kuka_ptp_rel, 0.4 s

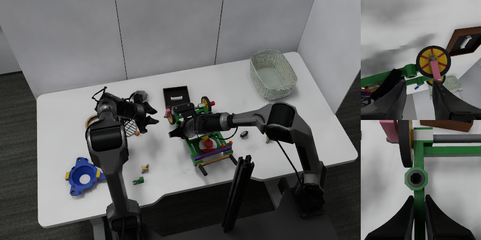R joints 58 118 -79 -37 36 74, 323 56 81, 50 17 -85, 19 -98 -8, 12. L joints 3 102 -64 -53 57 -54, 360 155 145, 16 -67 -72, 97 -1 22, 30. Camera -433 230 1231, 57 -12 -81, -21 -98 0

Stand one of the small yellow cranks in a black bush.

R: PTP_REL {A1 0.11, A2 4.34, A3 -5.40, A4 0.14, A5 1.96, A6 -1.49}
R: GRIP(0.0)
L: PTP_REL {A1 1.45, A2 -5.19, A3 2.77, A4 6.11, A5 -1.25, A6 5.38}
L: GRIP(31.5)
